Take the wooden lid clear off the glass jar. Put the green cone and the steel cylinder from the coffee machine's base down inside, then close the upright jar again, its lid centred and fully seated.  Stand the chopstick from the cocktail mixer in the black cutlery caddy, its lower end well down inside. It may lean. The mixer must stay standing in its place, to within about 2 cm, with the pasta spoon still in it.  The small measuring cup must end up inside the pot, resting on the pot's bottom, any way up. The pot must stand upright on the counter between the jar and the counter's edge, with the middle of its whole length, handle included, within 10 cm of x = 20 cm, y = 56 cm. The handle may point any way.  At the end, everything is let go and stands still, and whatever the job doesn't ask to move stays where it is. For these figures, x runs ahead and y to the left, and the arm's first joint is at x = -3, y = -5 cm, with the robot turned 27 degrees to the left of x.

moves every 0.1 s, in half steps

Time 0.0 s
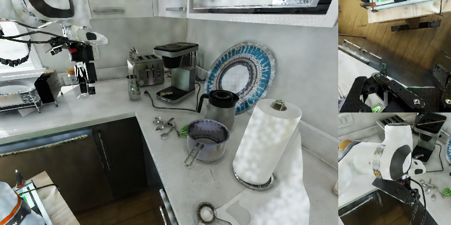C532 R427565386503595468432526569087e361497307

R521510485502498501493
R541520470504498501493
R562530455506496502494
R573534443508494502500
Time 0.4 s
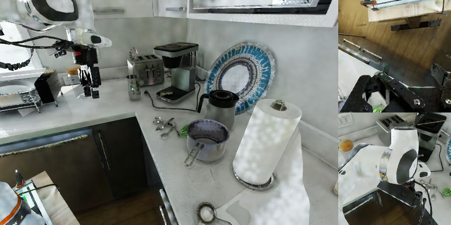C532 R432568383502595469432524569080e361497307

R574536439508494502500
R572534439508492500500
R568532440508492500500
R566530439509492498500
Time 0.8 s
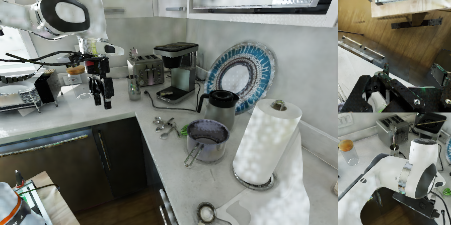C532 R444573375501596473430520568080e362497306

R566530439509492498500
R568530440509492498500
R568532440506492500500
R568532440506492500500
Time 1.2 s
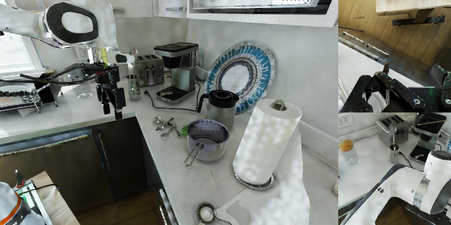C532 R454578367501597477428517568080e363497305

R569534442506490500500
R571534444506490500500
R573536445506492500500
R573536445506492502500
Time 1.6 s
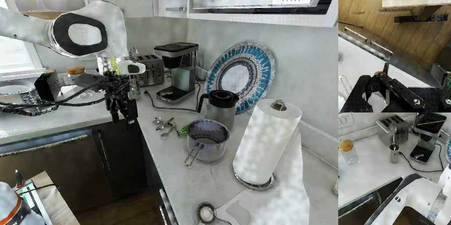C532 R464583359501598480426514566080e366496305

R573536445506492502500
R575536446506490502500
R575536446506490500500
R575536446504490499500
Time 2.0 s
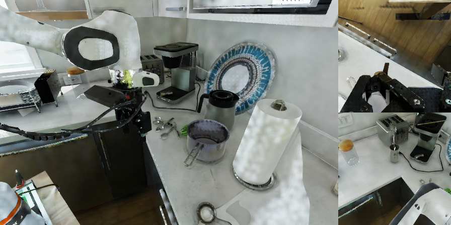C532 R474589352500599484424510564080e370496307

R577534446504490499500
R577534446504490501500
R579532447504490501500
R581530447504492501500
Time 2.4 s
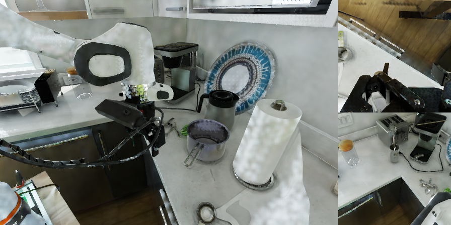C532 R482594344501599487422509562080e375496309

R582530450506492500500
R581532453508492500500
R581532453508492502500
R581532453508490502500
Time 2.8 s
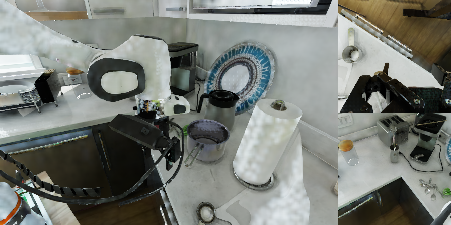C532 R492599336501599489420507559080e382496312

R583532454508490502500
R585534453508490500500
R585534453508492500500
R586534451506492500500
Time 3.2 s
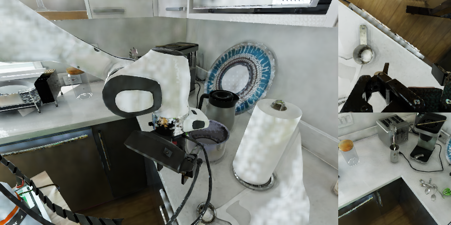C532 R504605328501600493417504556080e391497317

R586534451506492502500
R586534451506490502500
R567524466504492499500
R565522468504492499500
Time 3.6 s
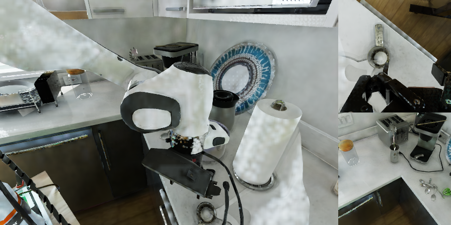C532 R513610321500600496415502553080e401500321

R557518472504494499500
R555516471506494500500
R546510477504496499500
R541510480504496499500
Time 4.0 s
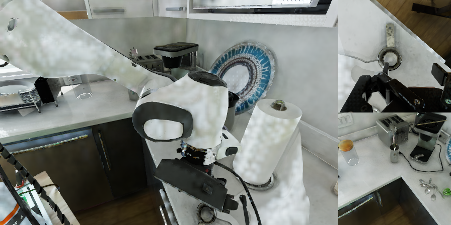C532 R518613318500600497414501552080e407503323

R538508483504496499500
R533506484504496499500
R531506486
R528504487
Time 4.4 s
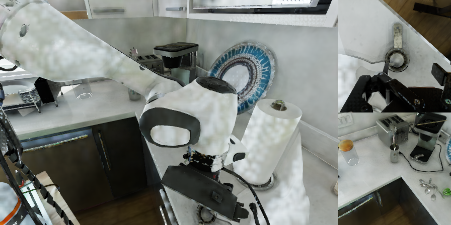C532 R522614316500600498414501551080e410505324

R528504489504496499500
R526504488504496499500
R524504488504496499500
R520502493
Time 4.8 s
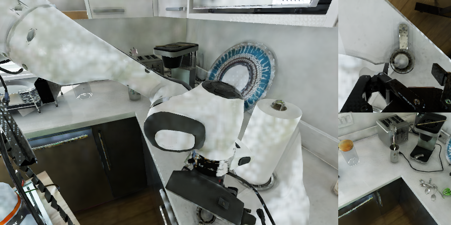C532 R524616314500600498413501550080e412506324

R516498496
R513496499
R510496501
R510496503
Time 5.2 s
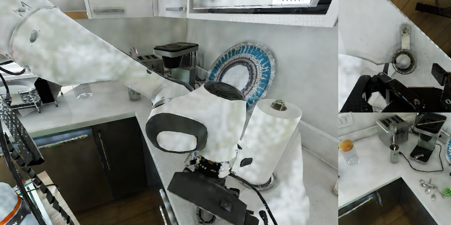C532 R525616313500600498413501550080e413506325

R508496502
R506496500
R504498501
hold
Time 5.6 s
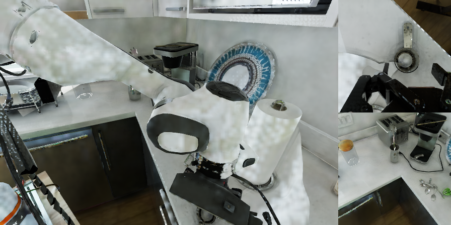C532 R526615313501600500413501549080e414507324

hold
hold
hold
hold
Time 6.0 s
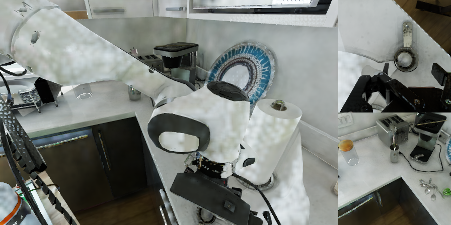C532 R526615314500600500413500549080e414507325

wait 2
R501520496
R504540493500502500500
R504558493
R506566493
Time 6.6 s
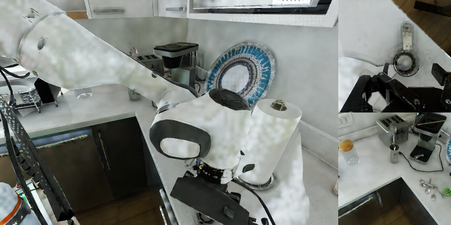C532 R526620313498600500413498550080e416508325

R508562494
R507554498
R505534497
R502518499
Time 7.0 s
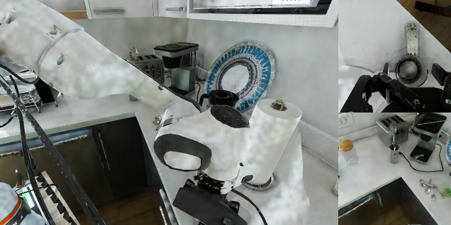C532 R526627313497600500413498550080e420511326

R502506499499500496460
R502500499500500494460
R502500499500500494460
R502500499500500494460
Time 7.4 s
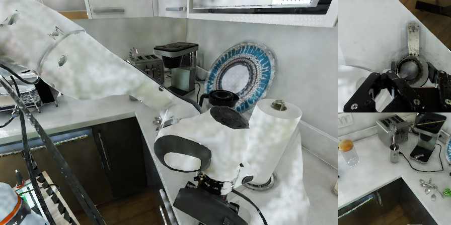C532 R527628313499600500413499550057e420511326

R498500499501500496460
R494502500501500498460
R491502502501500498460
R491502502500500500460
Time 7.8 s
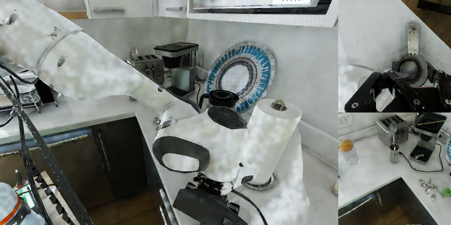C532 R527628312500600500413501550055e420511326

R491502502
R493502502
R496502501
hold
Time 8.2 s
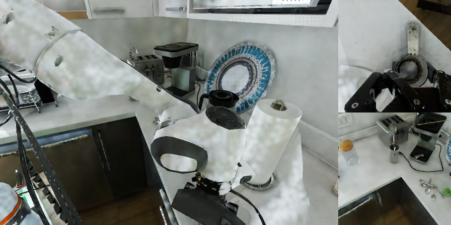C532 R527627313500600500413500550055e419510326

R499464502
R499426502
R499428502
R502436501
R501458498
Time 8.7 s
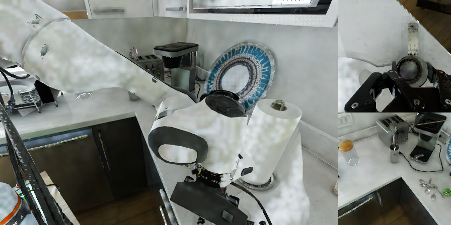C532 R526621314501600501413500549055e416508325

R502476494
R502486492495504503490
R504488493495504503490
R505486495
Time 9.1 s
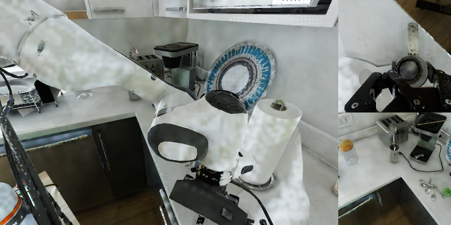C532 R526620313500600501413500549055e415508324

R507488496
R505492497
R503498497
R502502499
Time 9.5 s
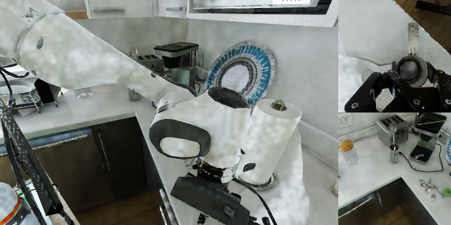C532 R526618313500600500414500550055e415508325

hold
hold
hold
R502504499
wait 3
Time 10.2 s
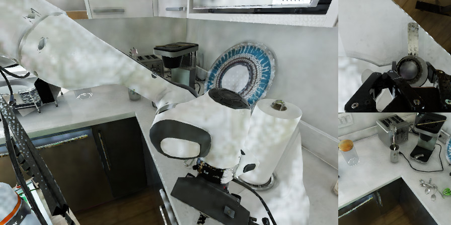C532 R526618313500600499414500550055e416508325

R507474512501508498490
R510446523501516498490
R514430541501526498490
R515422554502532499490
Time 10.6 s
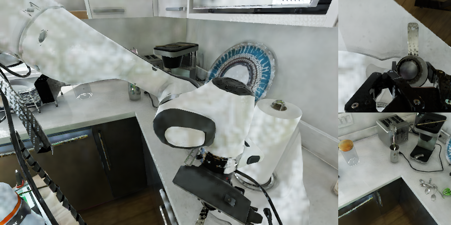C532 R529613316500600499418501558055e415508326

R515422560502536499490
R515424560502538499490
R514426557501540498490
R514430556501540498490
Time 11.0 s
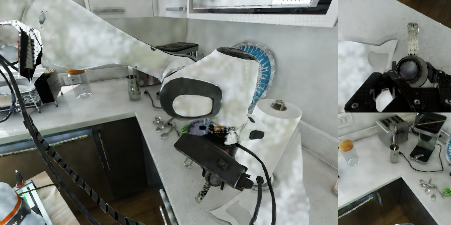C532 R532602326502600500431501573055e414507327

R514436557501542496490
R515442558503542497490
R513450559502544499490
R515458560502544499490
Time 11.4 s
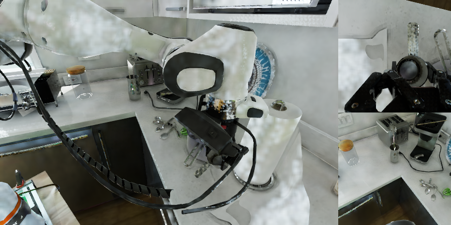C532 R535593336504600500449502586055e414507329

R516468562502546499490
R520476565502546499490
R521486568502548499490
R520492572505548497490
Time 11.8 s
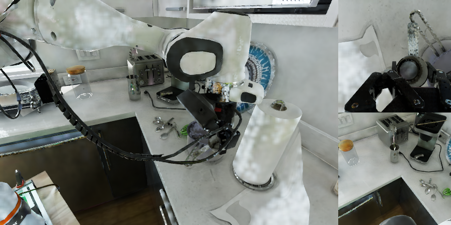C532 R537589346505600500471502596055e415509332

R520500574505550497490
R519506576507550498490
R519512577509552498490
R520516580509554496490
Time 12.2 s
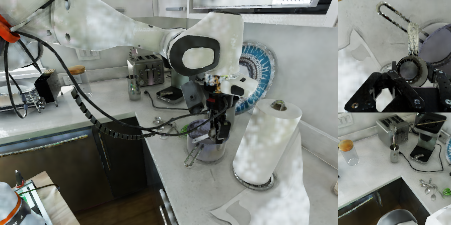C532 R539589357507600500497500600055e416511337

R520518580509554496490
R521520582507554496490
R522520579508552494490
R525518569508546494490
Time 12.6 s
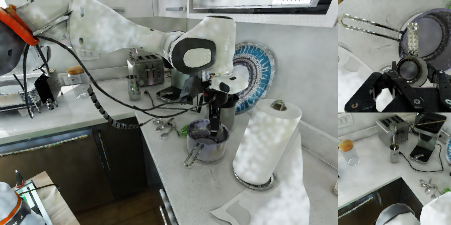C532 R540592369508600499523499597055e418514342

R524516558508538494490
R521512537507526496490
R519508530507522496490
R516508525507520496490
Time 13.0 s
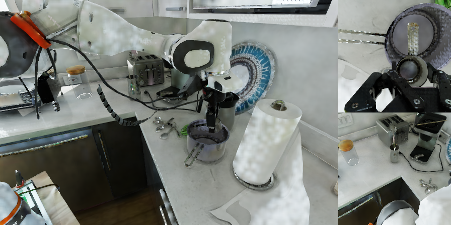C532 R542594375510600499537497593055e419516345

R516506527507518496490
R514508526507516496490
R514508526507514496490
R514508526507514498490
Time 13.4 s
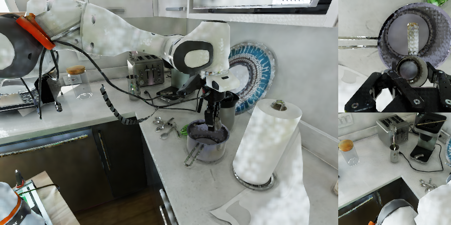C532 R542594378511599499544496590055e420517346

R512508524507514498490
R511508522507512498490
R510506515507508498490
R508504510507504498490
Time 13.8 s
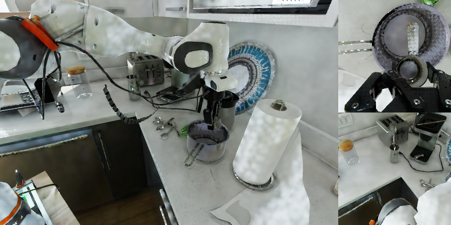C532 R543595381511599499548496587055e420518347

R509502506507502498490
R509502506505502497490
R507502506504502499490
R507504506504502499490
R507504506
R505504503
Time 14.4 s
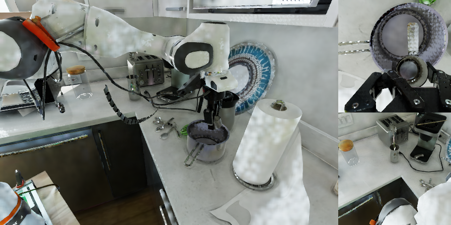C532 R543595381512599500549494587055e421519347

R504502501
hold
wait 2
R500524508
R502548517
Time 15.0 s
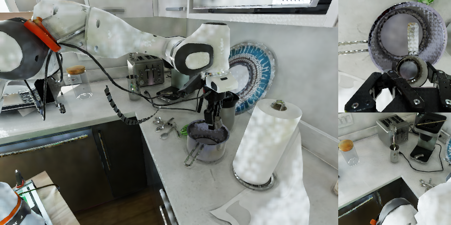C532 R544596382512599501550493587055e421519348

R501570519
R499586518
R494592513
R492590508
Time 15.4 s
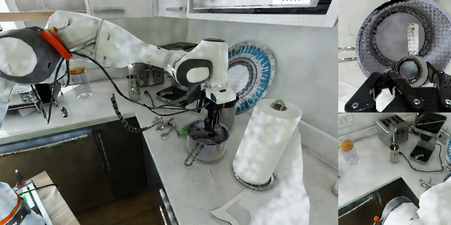C532 R545606384512599500549494587055e423523350

R488584505
R487580503
R487566503
R487552503
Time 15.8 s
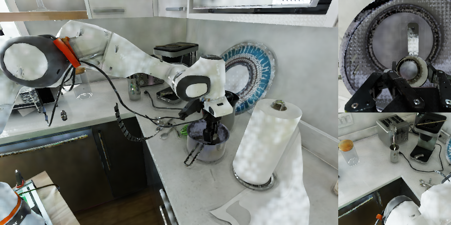C532 R546620384512599499550494586055e425526353

R487542503
R487536503
R487524503
R487514503
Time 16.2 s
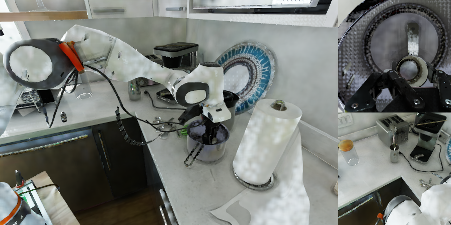C532 R545624384512599499550494586055e426527353

R487508503504498501514
R487506503504496501511
R487506501504496501511
R487502501503498503506
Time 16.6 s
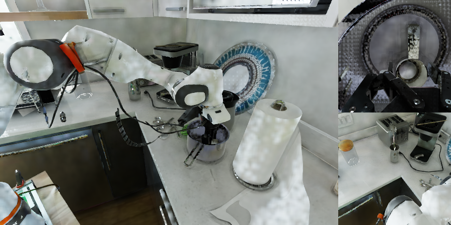C532 R545626385512599500550494587066e426527353

R490494497
R494488498
R494490498
R496494499
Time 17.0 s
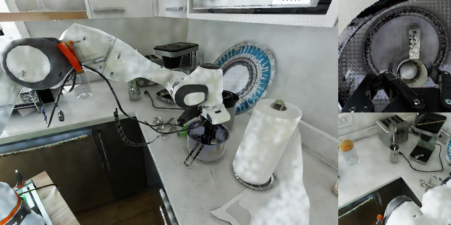C532 R544625384512599501549493587067e426526352

hold
hold
R500504500
R500468500
R500430500
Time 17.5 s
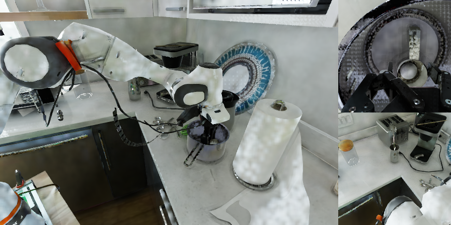C532 R544624385512599502549492587067e425525352

R501394498
R503372497
R497380489496506499473
R492398485496514499473
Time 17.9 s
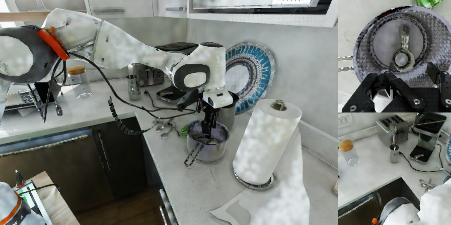C532 R543607386512599505549490587060e422521349

R478432482498526499475
R466458480498536499485
R454480479500546500494
R442492478502550501500
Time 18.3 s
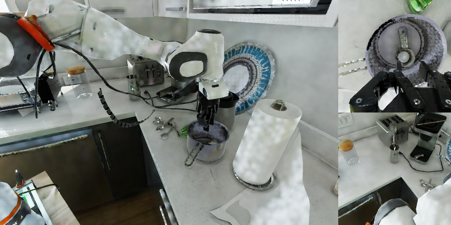C532 R539600384511599506562488577039e417516346

R438494477502554499500
R438494475503554495500
R440494476505552495500
R446494477505546495500
